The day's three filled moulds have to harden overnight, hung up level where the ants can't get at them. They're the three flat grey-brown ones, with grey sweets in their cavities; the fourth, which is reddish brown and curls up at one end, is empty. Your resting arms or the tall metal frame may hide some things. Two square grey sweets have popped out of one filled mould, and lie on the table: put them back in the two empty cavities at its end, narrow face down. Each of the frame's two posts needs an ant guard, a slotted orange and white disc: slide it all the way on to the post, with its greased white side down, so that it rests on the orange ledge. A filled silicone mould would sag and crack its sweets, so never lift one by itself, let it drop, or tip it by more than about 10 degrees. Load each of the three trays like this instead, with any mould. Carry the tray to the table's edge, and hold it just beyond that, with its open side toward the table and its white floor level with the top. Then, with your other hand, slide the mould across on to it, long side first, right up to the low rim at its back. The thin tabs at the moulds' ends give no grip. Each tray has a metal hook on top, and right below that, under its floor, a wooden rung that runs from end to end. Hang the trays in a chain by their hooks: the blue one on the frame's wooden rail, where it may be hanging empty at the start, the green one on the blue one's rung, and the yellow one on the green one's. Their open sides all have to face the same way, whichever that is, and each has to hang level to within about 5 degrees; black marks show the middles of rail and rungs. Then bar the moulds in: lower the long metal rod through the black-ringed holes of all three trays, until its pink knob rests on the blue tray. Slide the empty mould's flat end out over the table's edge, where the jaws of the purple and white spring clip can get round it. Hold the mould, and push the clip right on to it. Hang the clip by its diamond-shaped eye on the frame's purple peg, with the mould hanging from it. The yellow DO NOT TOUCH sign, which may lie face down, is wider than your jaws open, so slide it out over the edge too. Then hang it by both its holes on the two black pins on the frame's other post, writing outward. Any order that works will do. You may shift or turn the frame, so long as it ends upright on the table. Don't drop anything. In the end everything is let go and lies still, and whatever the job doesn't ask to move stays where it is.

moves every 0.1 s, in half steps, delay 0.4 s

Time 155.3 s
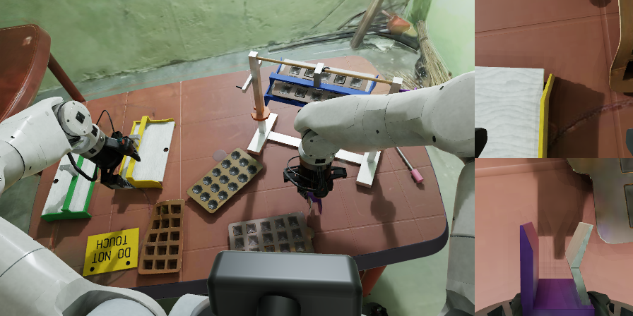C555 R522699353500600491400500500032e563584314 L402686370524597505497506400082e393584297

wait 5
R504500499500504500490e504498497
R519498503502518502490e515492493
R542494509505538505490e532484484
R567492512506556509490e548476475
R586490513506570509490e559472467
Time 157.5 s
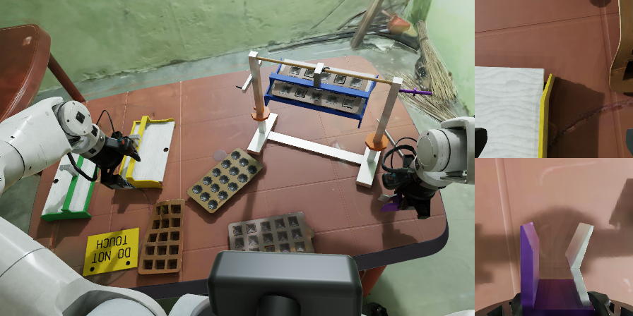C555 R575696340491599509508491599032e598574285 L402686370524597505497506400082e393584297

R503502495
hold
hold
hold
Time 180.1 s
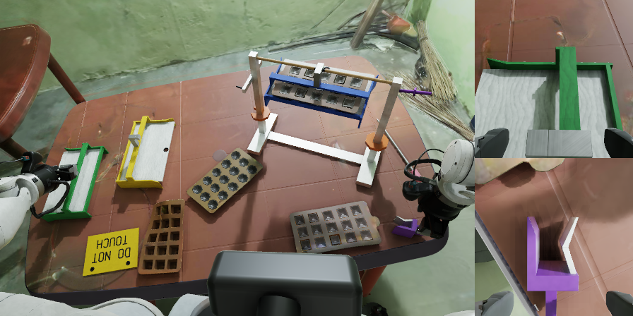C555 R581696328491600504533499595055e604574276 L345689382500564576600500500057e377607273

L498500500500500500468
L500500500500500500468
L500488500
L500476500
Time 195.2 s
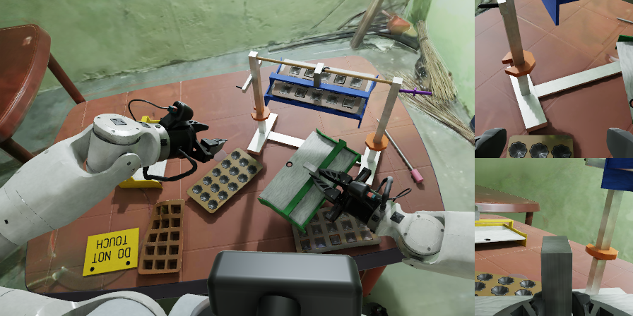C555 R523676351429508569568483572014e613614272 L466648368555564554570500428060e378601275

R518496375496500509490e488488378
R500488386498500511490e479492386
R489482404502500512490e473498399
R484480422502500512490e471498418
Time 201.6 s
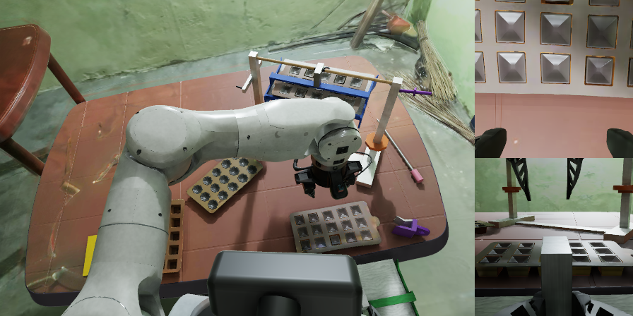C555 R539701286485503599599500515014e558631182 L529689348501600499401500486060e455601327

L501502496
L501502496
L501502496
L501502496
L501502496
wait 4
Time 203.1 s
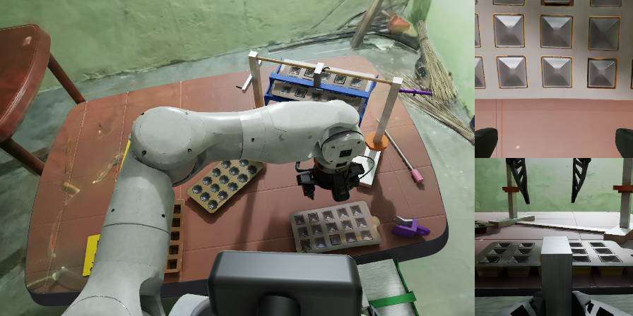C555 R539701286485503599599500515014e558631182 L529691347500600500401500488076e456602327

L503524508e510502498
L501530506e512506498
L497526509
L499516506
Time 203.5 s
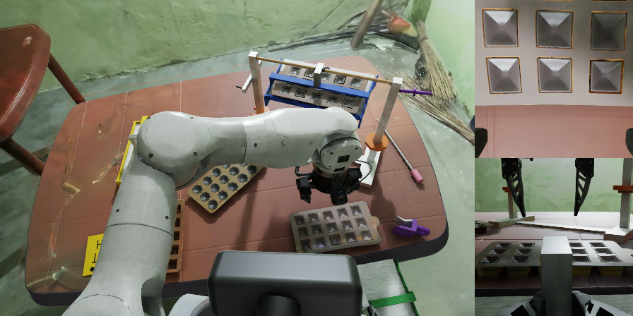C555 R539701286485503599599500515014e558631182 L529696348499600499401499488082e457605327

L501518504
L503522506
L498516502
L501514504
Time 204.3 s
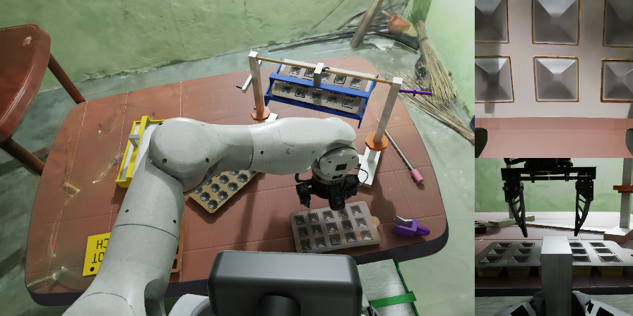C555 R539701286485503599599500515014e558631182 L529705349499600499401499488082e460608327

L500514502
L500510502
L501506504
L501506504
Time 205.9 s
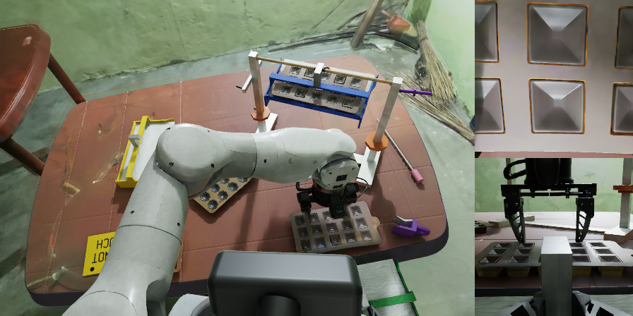C555 R539701286485503599599500515014e558631182 L529711346499600500401499487082e461612326

L503500491
L502500489
L502500487
L502500487
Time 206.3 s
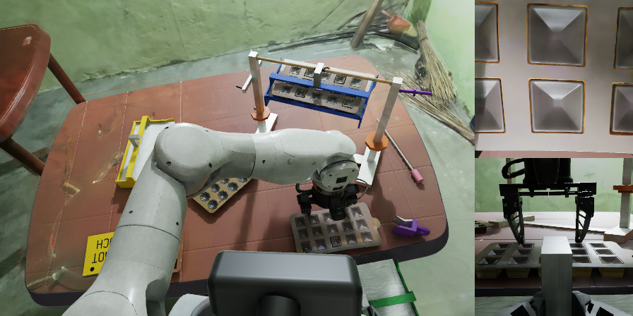C555 R539701286485503599599500515014e558631182 L529711345500600500401500487082e460611326

L503500493
L501500496
L501500496
L501500496
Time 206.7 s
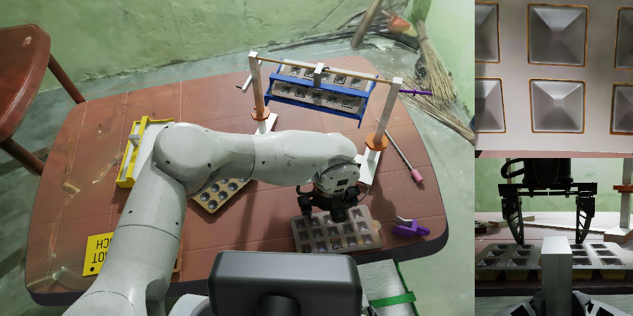C555 R539701286485503599599500515014e558631182 L530711344500600500401500487082e460611326

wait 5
R499502504
R497502507
R497502509
R497502509
R497502509
R497502509
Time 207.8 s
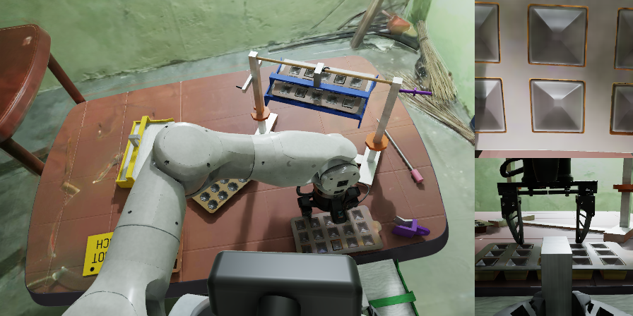C555 R539701286485504599599500515014e558631182 L530711343500600500401500486082e460611326

R497502509
R497502509500502500490
R497500507
R499498506e509502503
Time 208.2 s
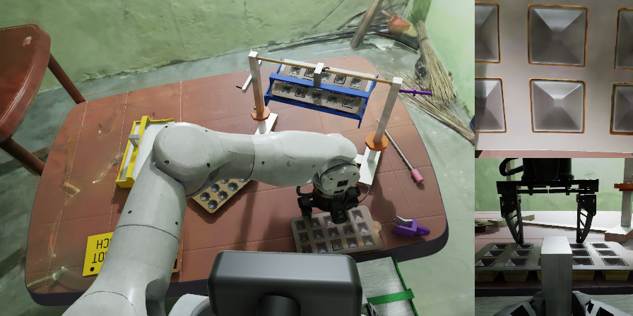C555 R539702288485504599599500515014e558633182 L530711343500600500401500486082e460611326

R499498508e513502504
R497496509
R497496509
R498496511
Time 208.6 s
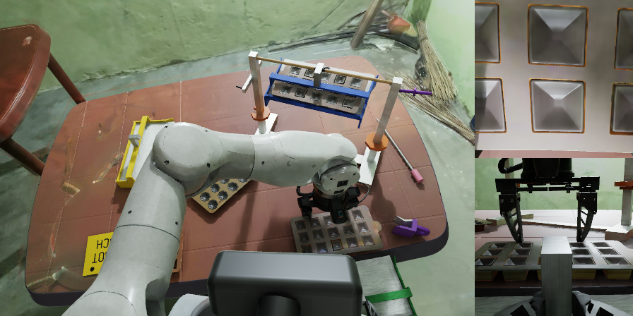C555 R538702289486504599599500514014e557633182 L530711343500600500401500486082e460611326

R498496511
R499496506
R501498504
hold
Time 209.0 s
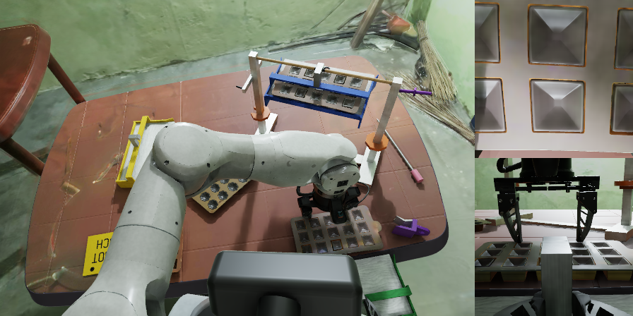C555 R538702290486504599599500514014e558634183 L530711343500600500401500486082e460611326

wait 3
L502502487
L504502475496500501500
L504500467494500499500
L502498477496500501500
L500498480496500501500
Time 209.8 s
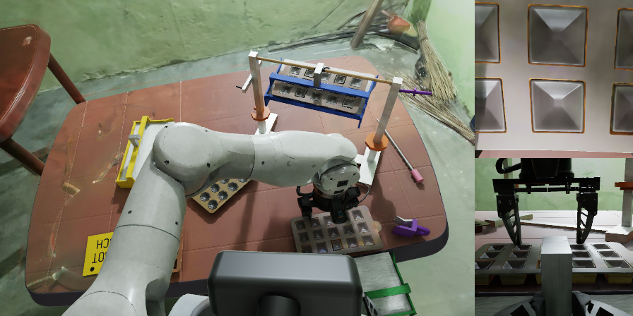C555 R538702291486504599599500514014e558635183 L530711343500600500401500486082e460611326

L500500476496500501500
L501500473496500501500
L500498480496498501500
L500498480496498499500
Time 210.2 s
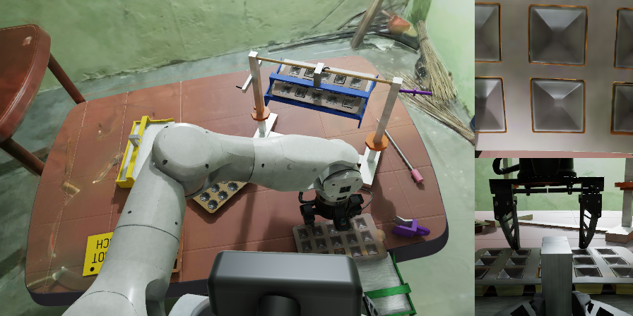C555 R538702291486504599599500514014e558635183 L531711337501600495401500486082e460612326

L502500477496500499500
L502500475496500501500
L504500475496500501500
L504498475496500501500
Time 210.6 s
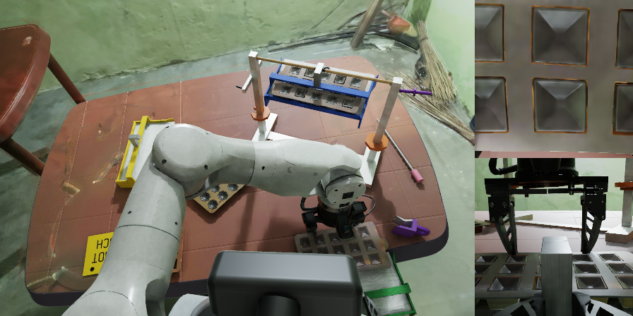C555 R538702291486504599599500514014e558635183 L532711331501600492401500486082e459612326

L503500473496500499500
L504498475496502499500
L502500477496500501500
L502500477496500501500
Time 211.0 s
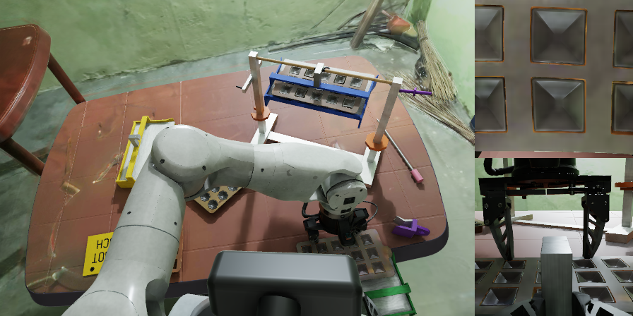C555 R538702291486504599599500514014e558635183 L532711325502599488401500485082e459613326

L503500473496500501500
L503500473496500499500
L504498475496500499500
L501498486
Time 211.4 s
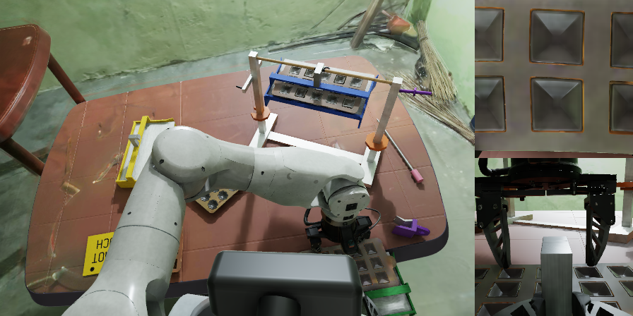C555 R538702291486504599599500514014e558635183 L533711319502599484401500485082e459614326

L504500487498500500500
L505500481496500501500
L504500475494500501500
L504498475496500499500
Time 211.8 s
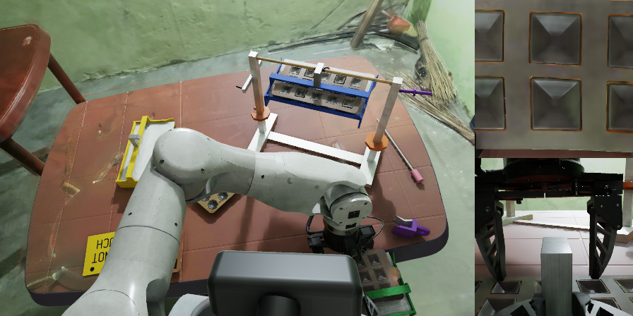C555 R538702291486504599599500514014e558635183 L534711313503598480401500486082e459615326

L503500483
L501500492
L500500498500500500500
L500500498
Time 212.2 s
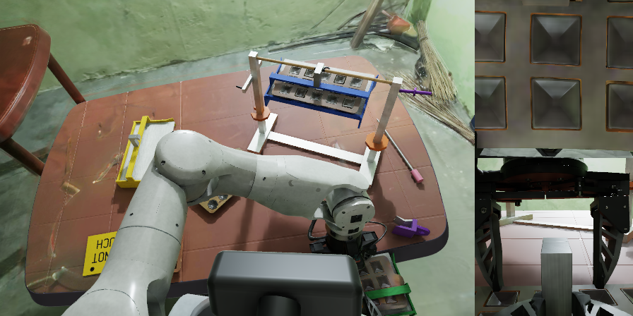C555 R538702291486504599599500514014e558635183 L534711308503597476401500485082e459616326

L500500498
L501500496498500500500
L501500496
L500500502
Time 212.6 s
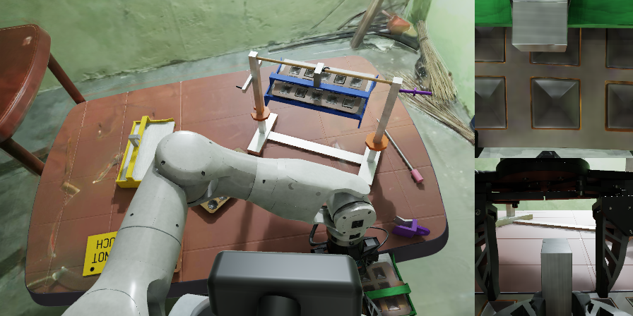C555 R538702291486504599599500514014e558635183 L535711305504597475401500486082e459616326

L499500508502500502500
L500488510
L498476511
L500468512
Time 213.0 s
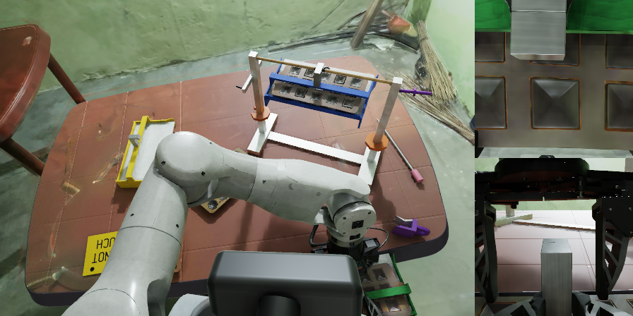C555 R538702291486504599599500514014e558635183 L535711305504597474401500485082e459617326

L498470513
L499472514
L499472516
L497470517
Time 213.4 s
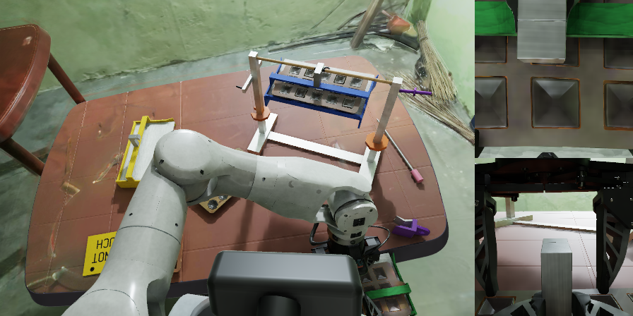C555 R538702291486503599599500514014e558635183 L535708305503597474401500486082e459615326

L497472517504500501500
L499484514
L498494513
L498498511
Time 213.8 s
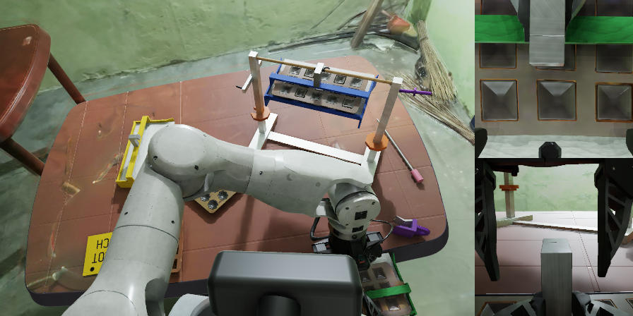C555 R538702291486503599599500514014e558635183 L535702305503596474401500486082e458612327

L498498511
L498498511
L498498511
L499500508
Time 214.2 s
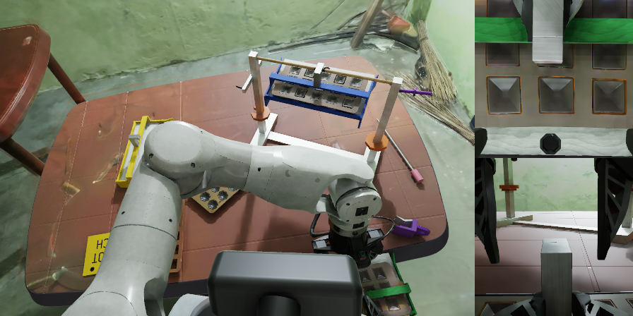C555 R538702291486503599599500514014e558635183 L535700306503597475401500486082e458611327

L499500508
L499500508
L499500508
L499500508
L499500506
L501500504
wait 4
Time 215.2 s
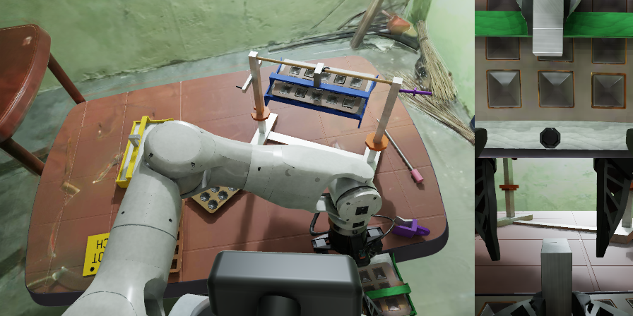C555 R538702291486503599599500514014e558635183 L535700307503597476401499486082e458610327

R499496496 L499490508
R501492492 L497480515
R503488491 L497476519
R503486493 L497478519
R503486493 L497476519
R503488495 L499482514
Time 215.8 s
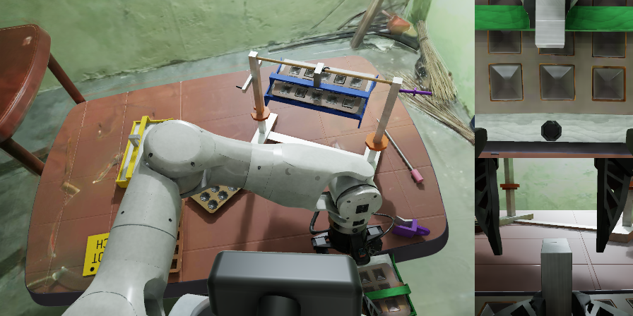C555 R538702290486504599599500514014e558634183 L534698308503597476401499486082e457610327

R504484499 L499484514
R504476501 L497482517
R502474500 L498476521e496470501
R502476500 L497476519e498468498
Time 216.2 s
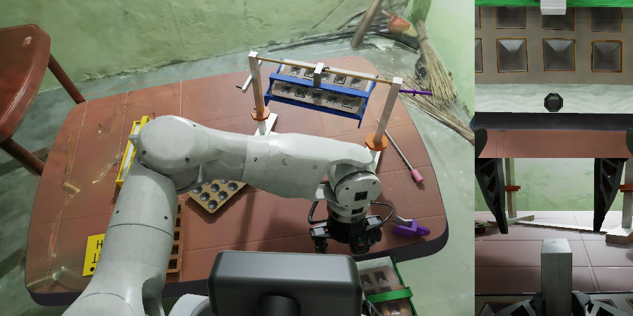C555 R538700289486504599599500514014e559632182 L534694312503597476401499486082e456607327

R502476500e518480497 L498478521
R504480501e518486499 L498486513
R498484500 L499492508
R498488500
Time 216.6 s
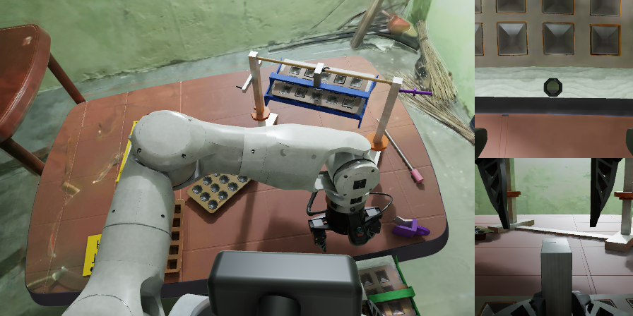C555 R538697288486504599599500514014e559629181 L533690315503597476401499486082e456604327

R500488500 Le502484498
R500488500 Le502482498
R502488502
R502488502
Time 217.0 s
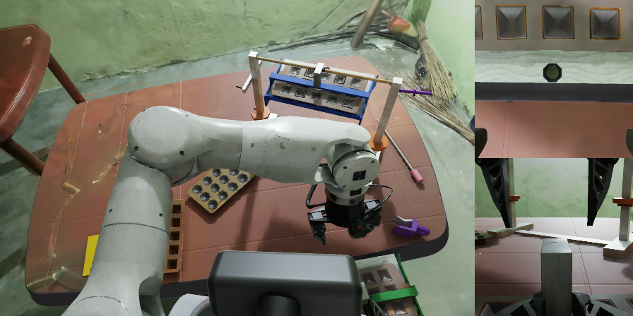C555 R538694288486504599599500514014e561626180 L533687317503597476401499486082e456601327

R502490502
R502490502
R502490502e514492501
R502490502e516492501
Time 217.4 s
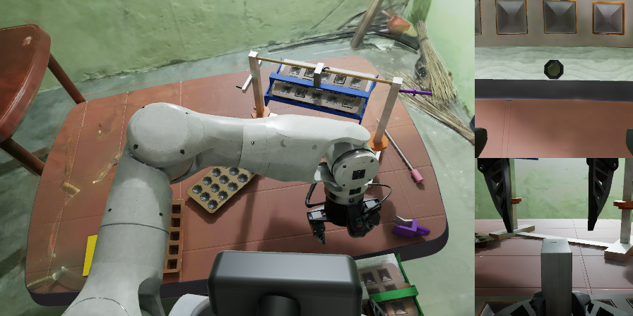C555 R538692288486504599599500514014e561625180 L533687318503597476401499486082e456599327

R498490500 Le502486498
R498490500 Le502486498
R500490502
R500490502
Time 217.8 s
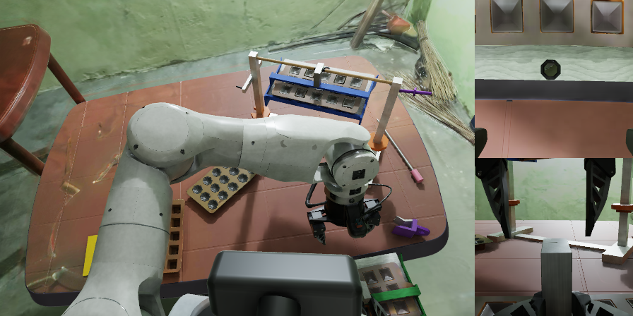C555 R538690288486504599599500514014e562623180 L533687317503597476401499486082e456599327

R502490502
R502494502
R502496502
R502496502
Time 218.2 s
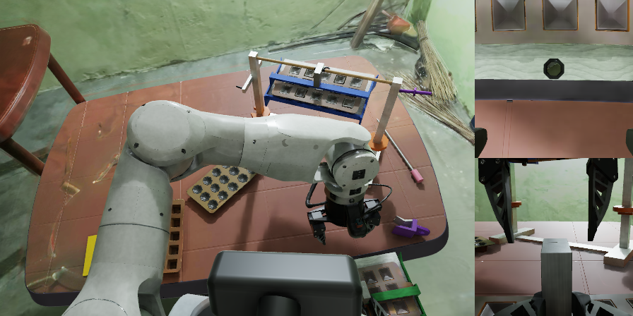C555 R538689288486504599599500514014e563622180 L533687317503597476401499486082e456598327

R502496502
R502496502
R502498502
R503496504
R500498502
R500498502
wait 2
L486502515502496502500e490494500
L447502554505486507500e467478500
L393496605508472513500e436456497
L345484640511458516500e408438488
L306468651513446516500e390428475
